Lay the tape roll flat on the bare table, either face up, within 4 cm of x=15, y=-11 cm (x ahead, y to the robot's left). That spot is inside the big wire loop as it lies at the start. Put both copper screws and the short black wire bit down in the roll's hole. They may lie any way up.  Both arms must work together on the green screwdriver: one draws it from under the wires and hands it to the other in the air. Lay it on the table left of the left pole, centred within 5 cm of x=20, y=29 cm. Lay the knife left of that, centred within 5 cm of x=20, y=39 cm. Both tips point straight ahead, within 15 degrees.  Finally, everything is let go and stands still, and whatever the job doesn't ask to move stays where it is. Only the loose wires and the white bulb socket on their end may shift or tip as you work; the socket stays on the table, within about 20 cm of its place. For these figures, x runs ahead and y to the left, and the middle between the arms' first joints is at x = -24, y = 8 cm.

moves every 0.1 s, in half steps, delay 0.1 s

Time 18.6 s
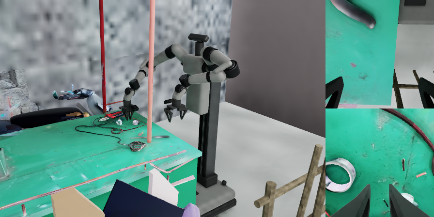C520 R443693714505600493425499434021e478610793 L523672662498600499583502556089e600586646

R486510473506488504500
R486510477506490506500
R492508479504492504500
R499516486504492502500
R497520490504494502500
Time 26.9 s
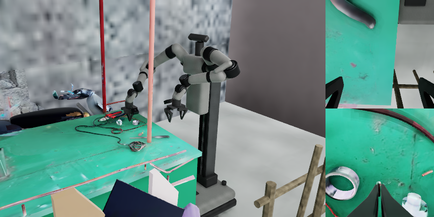C520 R446694715500600500415500447003e478612790 L523672662498600499583502556089e600586646

R520504522498520502500
R518504523500518502500
R516504521500518502500
R514504519498518500500
R515504517498516500500
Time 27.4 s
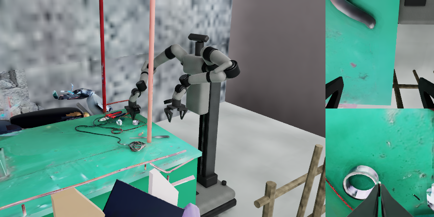C520 R451695720500600500407500462003e479613793 L523672662498600499583502556089e600586646

R509500515500516502500
R507500511500512502500
R505504510498510502500
R503508510498510502500
R505510512500510502500
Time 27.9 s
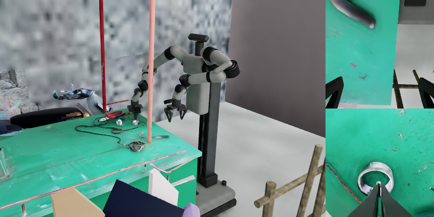C520 R454695724501600500404501473003e480615796 L523672662498600499583502556089e600586646

R507510509500510502500
R502506506498508502500
R500506504498506502500
R498508504
R496510500
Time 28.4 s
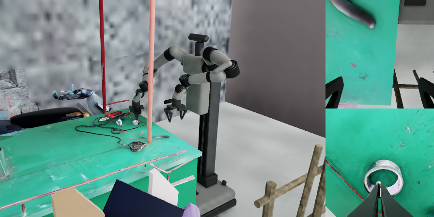C520 R456697726501600500402501479003e481618797 L523672662498600499583502556089e600586646

R494510498
R494510498
R494510498
R492512499
R492512499
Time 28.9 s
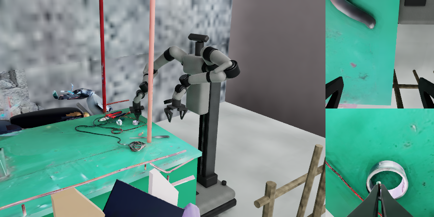C520 R457699727501600501402501480003e482619797 L523672662498600499583502556089e600586646

R492510495
R494510494
R492510495
R492510497
R492506497
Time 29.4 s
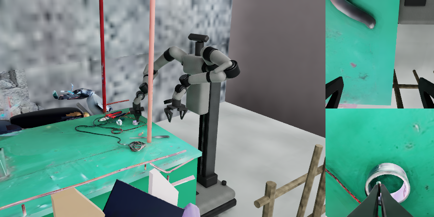C520 R457701727501600501402501480003e482620797 L523672662498600499583502556089e600586646

R492502495
R492502495
R492502495
R492502497
R496500496
hold
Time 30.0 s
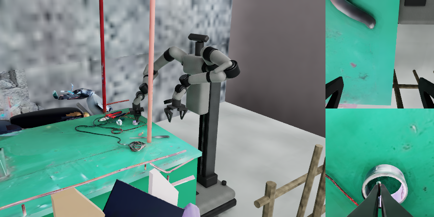C520 R456702726500600500402500480003e482621797 L523672662498600499583502556089e600586646

hold
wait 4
R500498500500500500514
R500498500500500500509
R500486500
R500474500
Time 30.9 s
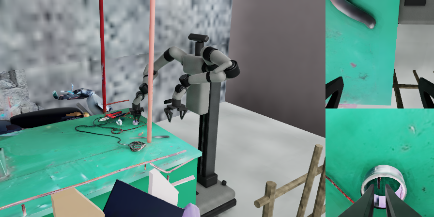C520 R456702726500600500402500480013e482620797 L523672662498600499583502556089e600586646

R502468502
R502466504
R504468506
R506476506
R506486506
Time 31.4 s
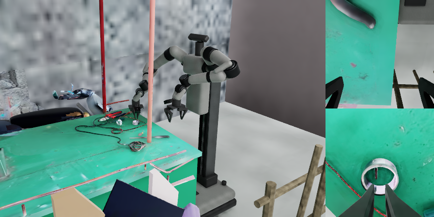C520 R455695725499600499402498480012e481617797 L523672662498600499583502556089e600586646

R509496507
R508500505
R508500505
R508500505
R508500503
R506500504
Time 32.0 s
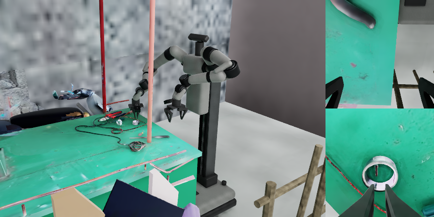C520 R455694725499600499402499480012e481616798 L523672662498600499583502556089e600586646

R504500502
hold
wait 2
R492500495500508500510
R481498485500514500510
R476498478498516500506
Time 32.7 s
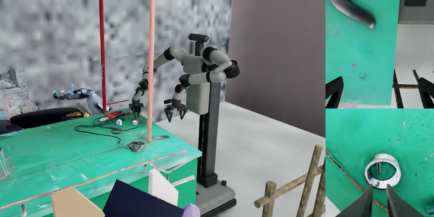C520 R455694726500600501401500483018e481616797 L523672662498600499583502556089e600586646

R474494474498516500500
R478496478498514500500
R480496478498512500500
R476494476498514500500
R474494476498516500500
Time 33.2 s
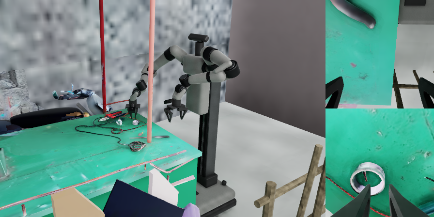C520 R450693722500600501400500496021e480619791 L523672662498600499583502556089e600586646

R474494474498516500500
R480496478498514500500
R478494478498514502500
R474494478500516502500e495498466
R470494476500516502500e495496462
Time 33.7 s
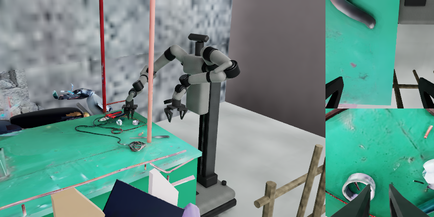C520 R445693718501600501400501509021e479621784 L523672662498600499583502556089e600586646

R468492474498516502500
R474492476498512504500
R476494480498512504500
R472494478498516502500
R468494478498518504500
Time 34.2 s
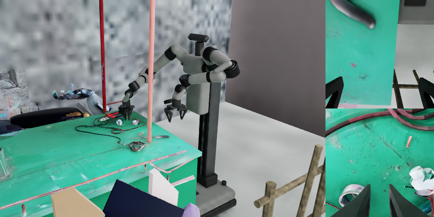C520 R440692713502600500402502522021e479621776 L523672662498600499583502556089e600586646

R470494476500516504500
R478496478500512502500e499492464
R476494478498512502500
R472494476498514504500
R470496476500516504500
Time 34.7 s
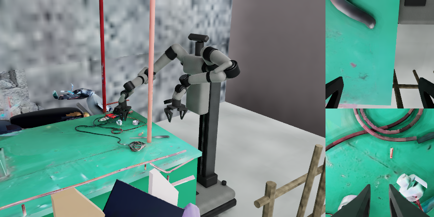C520 R434692709502600500406501534021e479621768 L523672662498600499583502556089e600586646

R474498476500516502500
R482508481498510502500
R489518489
R494526494
R496522500
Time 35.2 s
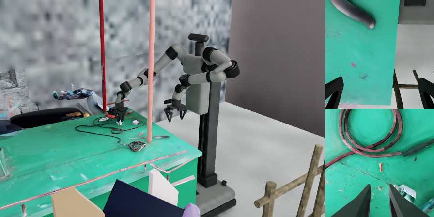C520 R430692705500600499410500543021e480621760 L523672662498600499583502556089e600586646

R498520498
R496518496e501496490
R498522498e501496490
R496518500
R496512496
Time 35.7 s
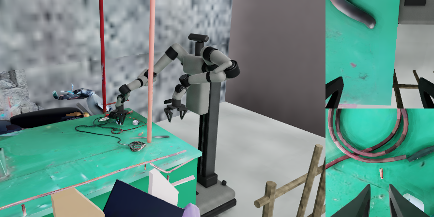C520 R430698706501600500410501543021e480622759 L523672662498600499583502556089e600586646

R500510494
R498512496
R494512498
R496514500
R498514500
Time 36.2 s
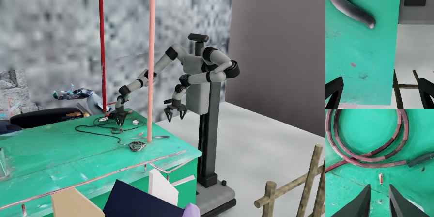C520 R430700705500600500410501543021e481622757 L523672662498600499583502556089e600586646

R496514498e501492490
R496514498e499490488
R496510500
R494504494
R498508494
